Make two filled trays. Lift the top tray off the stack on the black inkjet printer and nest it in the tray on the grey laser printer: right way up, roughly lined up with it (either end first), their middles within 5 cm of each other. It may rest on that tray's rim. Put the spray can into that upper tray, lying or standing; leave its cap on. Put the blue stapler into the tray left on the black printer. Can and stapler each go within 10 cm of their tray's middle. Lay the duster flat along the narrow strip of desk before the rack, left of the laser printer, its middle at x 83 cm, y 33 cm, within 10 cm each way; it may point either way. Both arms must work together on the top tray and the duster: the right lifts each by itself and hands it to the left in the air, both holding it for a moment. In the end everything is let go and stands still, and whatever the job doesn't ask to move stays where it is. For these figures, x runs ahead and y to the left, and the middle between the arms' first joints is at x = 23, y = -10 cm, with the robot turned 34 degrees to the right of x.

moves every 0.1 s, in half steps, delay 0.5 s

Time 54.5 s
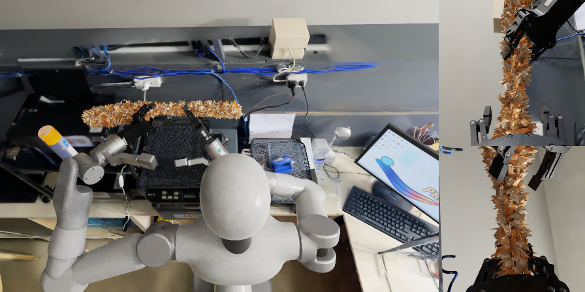C558 R467660389444443561506424435031e576735344 L450660384565505576506599488070e384703273

hold
hold
L498502501502500499460
L500502502502500499460
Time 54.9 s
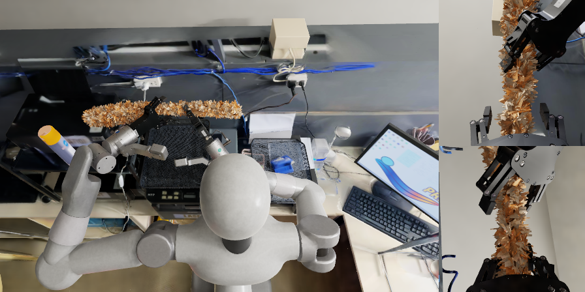C558 R467660389445443561506424435031e576735344 L456660389566506575505599487070e382698279

L500502502498498500460
L500504500498498500462
L500500500500500500471
L500498500500500500473
L500500500500500500473
L500500500500500500473
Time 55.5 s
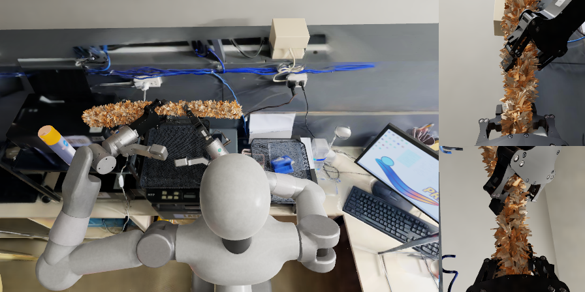C558 R467660389445443561506424435031e576735344 L456660389566505575506599488034e382698279

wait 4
R499500498500500500540
R499500498500500500540
R500502500500500500534
R501504504500502500514
R501504506
R499506506
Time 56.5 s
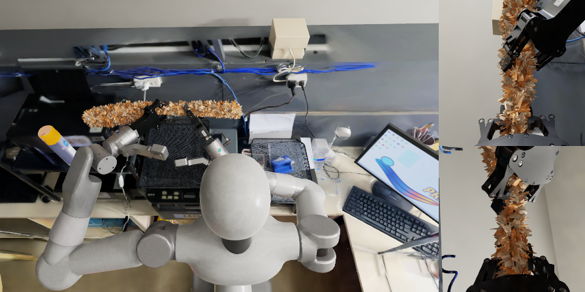C558 R467660389445443561506424435031e576735344 L456661389565506576506599488027e382698279

R499506506
R501506506
R501506506
R501506506
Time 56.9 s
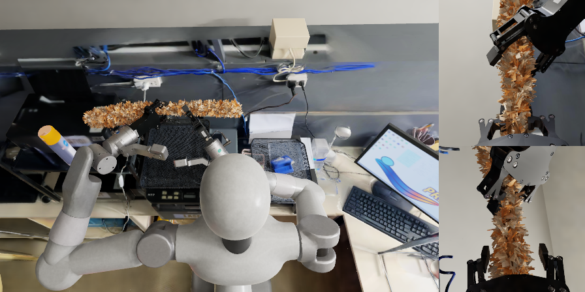C558 R467659388445442560507425434069e575735344 L456661389565506576506599488027e382698279

R501506506
R501506506
R501506506
R501504504
hold
R514518485e526498496
R545550449502500499500e574494483
R570574422501498496500e608488470
R564568439e591488470
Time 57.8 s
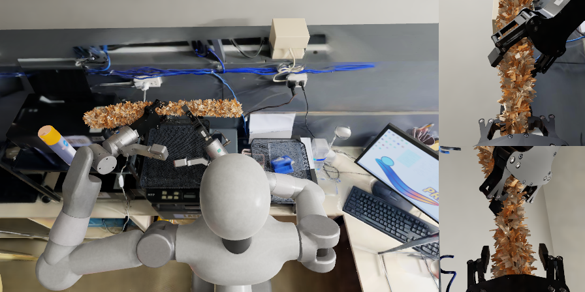C558 R467660389445443561506425434069e575735344 L456661389565506576506599488027e382698279

R531532472e543494483
R507508496
hold
hold
hold
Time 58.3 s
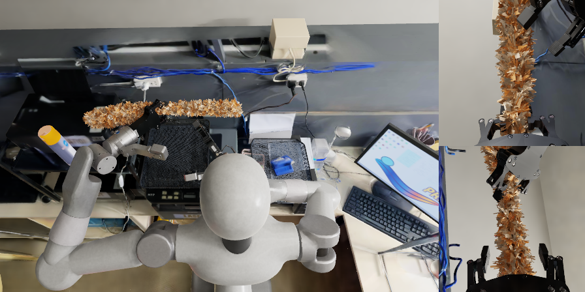C558 R475668379445442560507425434069e588734341 L456661389565506576506599488026e382698279

L454472514505488489490e502510490
L332408534519454463490e510534465
L168356524535416432490e522564442
L261408501525442455490e516546459
L208434447527434449490e524556458
L291456455519452461490e519540474
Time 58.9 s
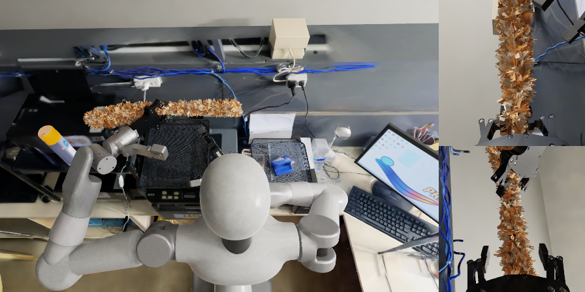C558 R479672376444443560506425434069e593733338 L454660390564504577507599488026e382699278

L208484398527434449490e531558466
L170516350530422441490e537566466
L276530387518450459490e528546476
L404524436509478481490e514524491
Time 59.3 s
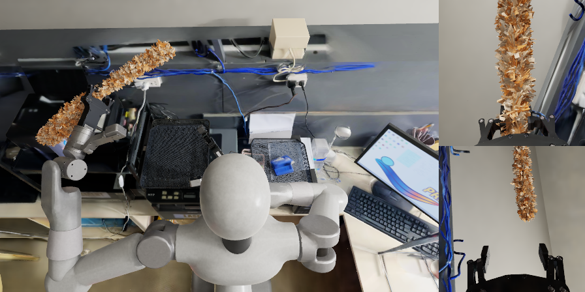C558 R479672376444443560506425434069e593733338 L403639393520472594541589518026e385708270

L456510469506488491490e507512497
L477506484503494495490
L503500503
L505500503
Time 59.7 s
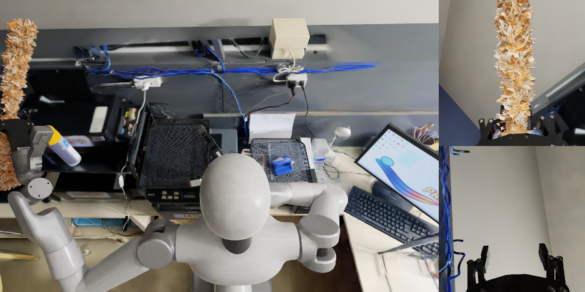C558 R479672376444443560506425434069e593733338 L344637371463459583553565555026e391719264

L505498503
L503498503
L503498503
L504498501
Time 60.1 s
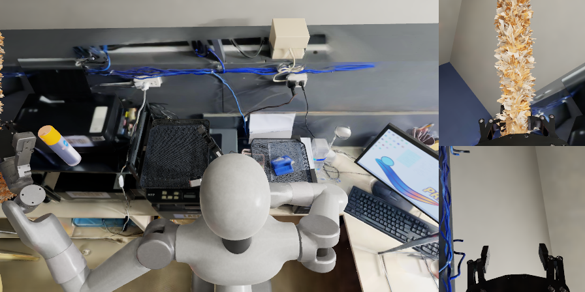C558 R479672376444443560506425434069e593733338 L334640364454459578552559562026e393722263

L504498501
L504498501
L503498503
L503498503
L504500501
hold
L480512491503498495490e504508501
L420550465512490474490e514526501
L346618431525478448490e527552506
L300702407534470426490e542576514
L297796405539466406490e555590529
L389700449522478442490e536556523
L427744470521478437490e541558534
L444864485530470408490e560576559
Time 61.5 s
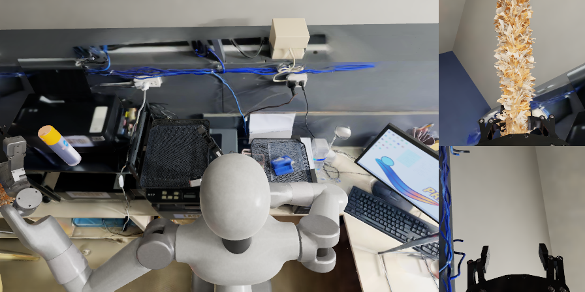C558 R479672376444443560506425434069e593733338 L323647359445460573556548568026e395726263

L472788497516482434490e548556542
L532762536512488439490e546546550
L584832563515484417490e559552572
L577752555506492440490e546538548
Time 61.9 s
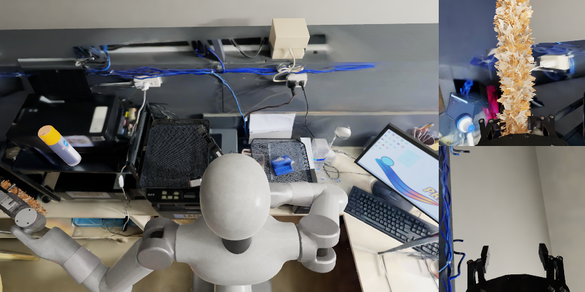C558 R479672376444443560506425434069e593733338 L291693344416483552552501585026e404740268

L592676565504496456490e535524545
L610678573503496451490e537522550
L606656566499500459490e535518541
L542548532501500486490e512506519
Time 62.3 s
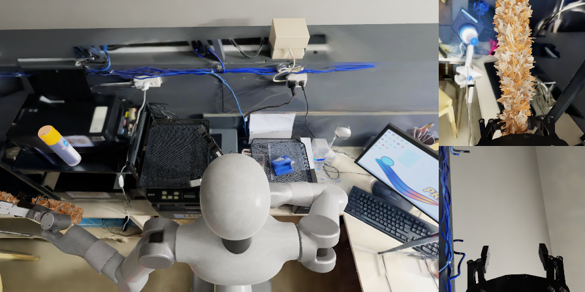C558 R479672376444443560506425434069e593733338 L289758344411526537527465590026e413751277

L508504510
hold
hold
hold
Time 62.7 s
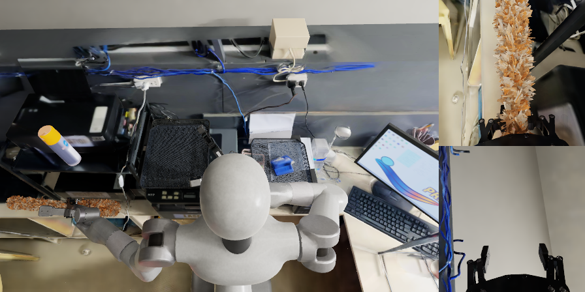C558 R479672376444443560506425434069e593733338 L307799355424556535509457590026e422757287

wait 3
L498514501e503502507
L498544500e511504523
L502554499e514504528
L506534501e508502516
L500506502
hold
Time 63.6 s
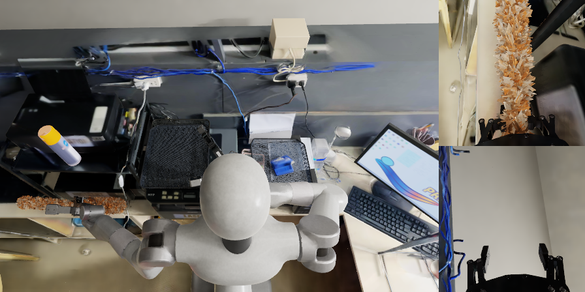C558 R479672376444443560506425434069e593733338 L312806359428560535507456589026e423758290

hold
hold
L498500500500500500520
L498500500500500500520
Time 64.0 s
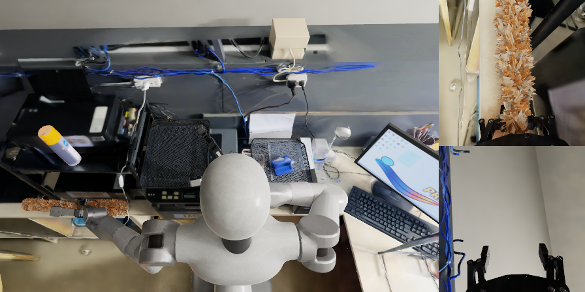C558 R479672376444443560506425434069e593733338 L313813359428560535507456589026e425758293

L500500500500500500517
hold
hold
hold
hold
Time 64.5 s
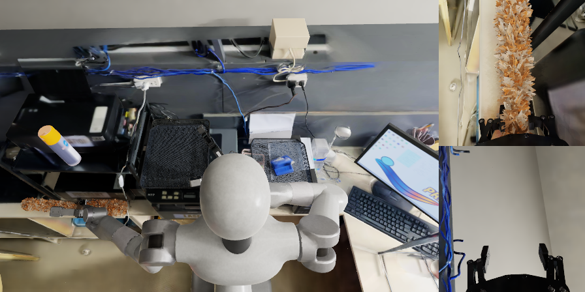C558 R479672376444443560506425434069e593733338 L313813359428560535507456589035e425758293

L499490494
L500478490
L499474485
L500478484
L499482485
L499480485500500500525
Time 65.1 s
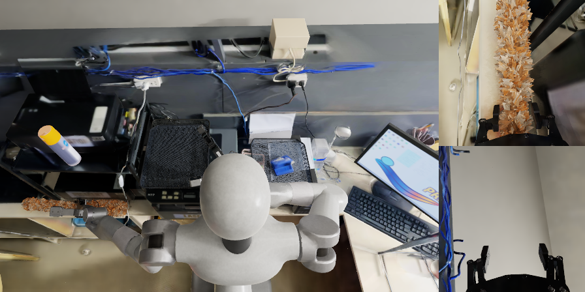C558 R479672376444443560506425434069e593733338 L313812359428560535507456589046e425758293

L501478486500500500525
L500476484500500500515
L499476485
L499482487
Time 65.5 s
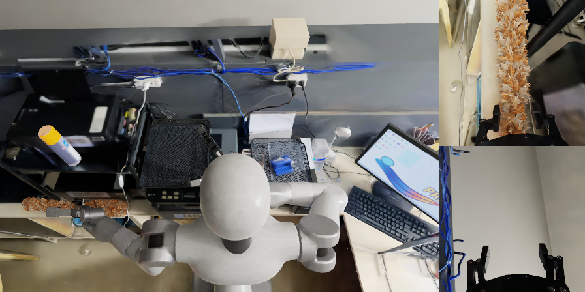C558 R479672376444443560506425434069e593733338 L312807357428560535507456589046e426759291

L501492494
L503502497
L501504496
L500504498
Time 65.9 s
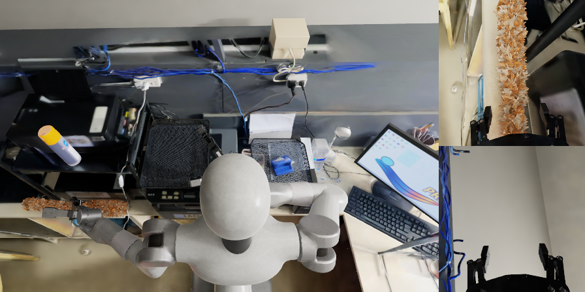C558 R479672376444443560506425434069e593733338 L312802355428560536507455589070e426759289

hold
hold
hold
hold
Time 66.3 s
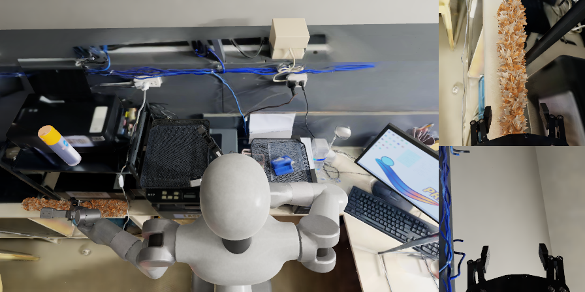C558 R479672376444443560506425434069e593733338 L312800354428559536507455589070e426759288

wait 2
L492484492501502504500e496498491
L468442472503506513500e487494470
L440380449507514524500e471484442
L432316441506524536500e458470416
L448264449503534546500e451456402
L489228477500548553500e448440397
L544220513495558554500e448424399
L604242547488566551500e447414409
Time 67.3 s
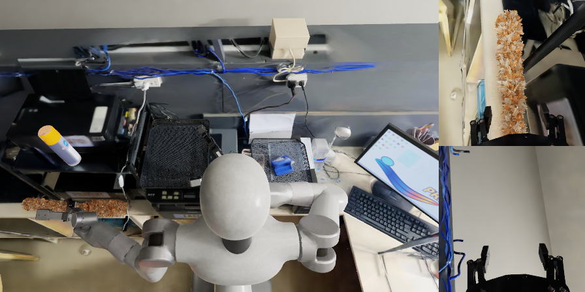C558 R479672376444443560506425434069e593733338 L308792351426554540514454588070e425758283

L654286571481570545500e452408425
L679342577477568538500e458410443
L679398569477560529500e465422459
L648444552479548520500e475440476
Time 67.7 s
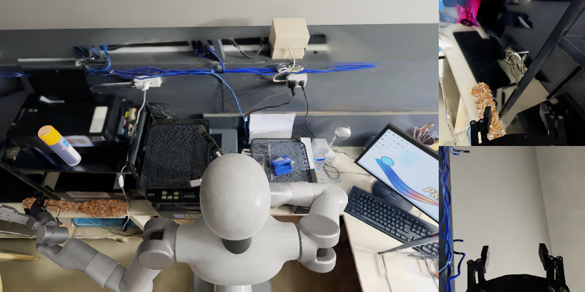C558 R479672376444443560506425434069e593733338 L303743345429528565553462575070e415748265

L592476528485528511500e485462486
L535492510495510505500e495484495
L508500502
hold
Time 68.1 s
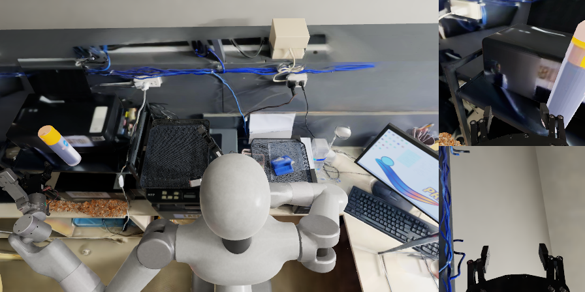C558 R479672376444443560506425434069e593733338 L335702359462521590591490540070e405731251

hold
hold
L487506536e482490516
L468522601e449468550
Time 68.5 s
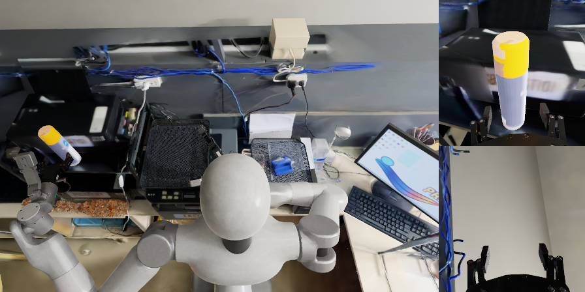C558 R479672376444443560506425434069e593733338 L351697365477526594597499524070e402723249

L468526616e443460558
L488518561e472478532
L497504514
hold
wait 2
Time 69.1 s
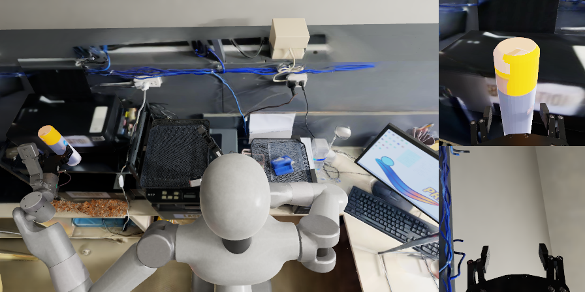C558 R479672376444443560506425434069e593733338 L348699374476525594597500525070e397721252

L500500500500500500460
L500500500500500500460
L500500500500500500460
L500500500500500500460
L500500500500500500460
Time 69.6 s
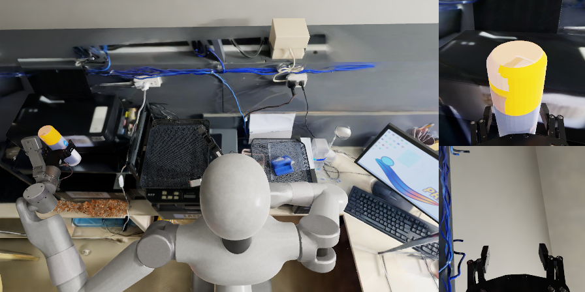C558 R479672376444443560506425434069e593733338 L346701382477526594597500524070e394718256

L500500500500500500460
hold
hold
hold
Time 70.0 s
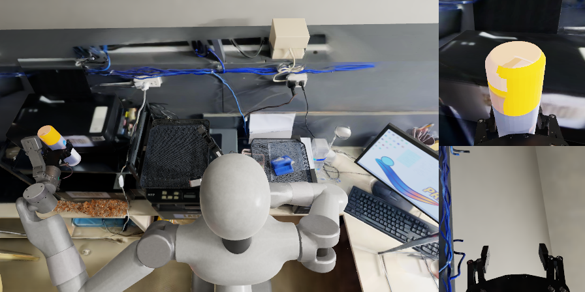C558 R479672376444443560506425434069e593733338 L346701382477526594597500524053e394718257

hold
L505488489505502495490e507510497
L521456462522508478490e523536489
L546412420545516459490e547568484
L563374379563526451490e568596491
L579358342577534454490e583608507
L585362315583536460490e593608524
L585390306579534469490e590596536
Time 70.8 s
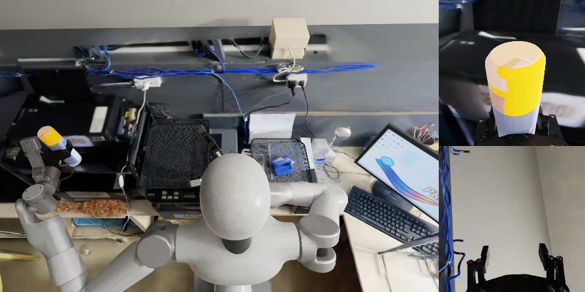C558 R479672376444443560506425434069e593733338 L348700380480524595597494522053e396721256

L571424330566526483490e577574539
L545460389543514492490e549544528
L517484455517504498490e520518513
L505496489
